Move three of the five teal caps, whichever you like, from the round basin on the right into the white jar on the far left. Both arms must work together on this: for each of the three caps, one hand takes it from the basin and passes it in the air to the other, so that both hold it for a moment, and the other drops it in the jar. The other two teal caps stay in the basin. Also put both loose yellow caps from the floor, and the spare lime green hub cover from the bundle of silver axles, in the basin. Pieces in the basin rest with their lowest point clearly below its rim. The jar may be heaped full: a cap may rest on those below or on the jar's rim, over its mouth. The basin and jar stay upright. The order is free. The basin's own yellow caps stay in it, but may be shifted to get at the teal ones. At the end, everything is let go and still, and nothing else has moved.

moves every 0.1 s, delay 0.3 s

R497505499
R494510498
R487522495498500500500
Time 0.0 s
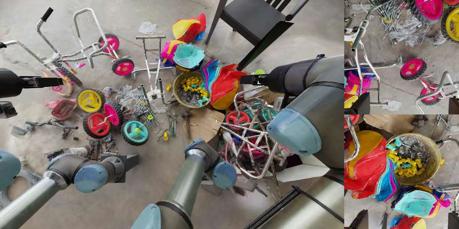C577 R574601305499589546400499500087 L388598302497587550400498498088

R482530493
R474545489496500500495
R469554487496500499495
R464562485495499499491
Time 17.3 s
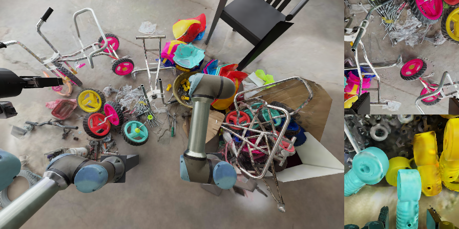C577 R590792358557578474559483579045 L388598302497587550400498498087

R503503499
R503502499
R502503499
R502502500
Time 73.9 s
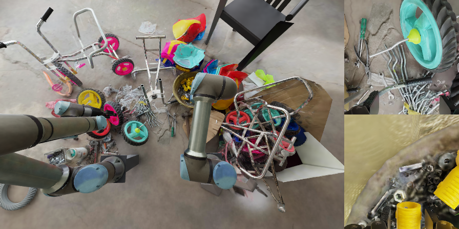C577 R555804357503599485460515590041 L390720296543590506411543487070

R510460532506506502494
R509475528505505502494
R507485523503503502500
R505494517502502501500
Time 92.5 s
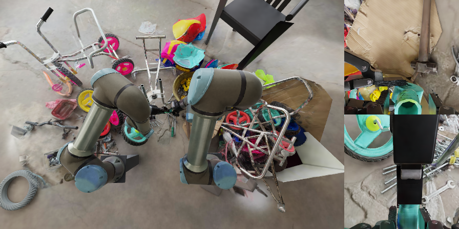C577 R496746312447584492486500599027 L490743311570571511430571490034

L500500500500500500473
L500500500500500500473
hold
hold
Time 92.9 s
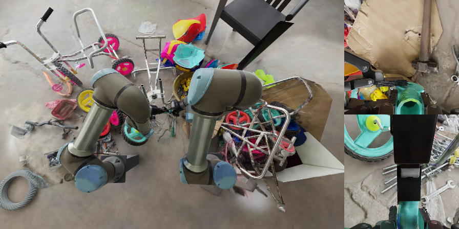C577 R496746312447584492486500599026 L490743311570571510430571490028

hold
hold
hold
hold
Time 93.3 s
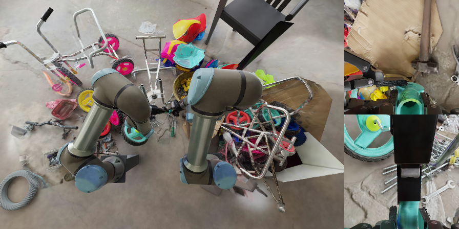C577 R496746312447584492486500599026 L490743311570571510430571490027

hold
hold
R500500500500500500518
R500500500500500500518
R500500500500500500518
R501500500500500500511
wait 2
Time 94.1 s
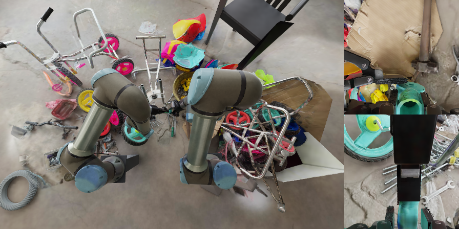C577 R496746312447584492486500599044 L490743311570571510430571490027

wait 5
R505492500500500500508 L492492499
R510484501500500500508 L484484498
R519469503500500500522 L468473496
R524462504500500500515 L458468494
R528456504500500500529 L441471491500500503490
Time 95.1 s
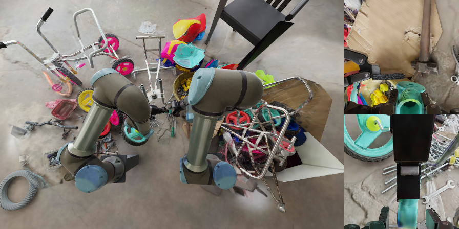C577 R498744312447584492486500599051 L488740311570571510430571490027

R527457504500500499515 L432476489499500506490
R522466503500500499520 L424485487499500508490
R516474503501500500507 L423489486499500507490
R508488501500500500507 L423494486499500507490
